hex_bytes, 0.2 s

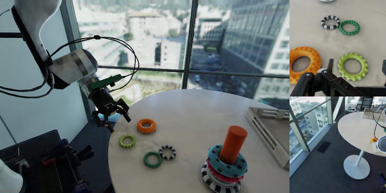R -91 368 441, 61 58 -54, -67 0 -75, 81. Camera 432, 0 47 88, 100 0 0

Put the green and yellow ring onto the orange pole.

8037FE7FB7FB80380714D
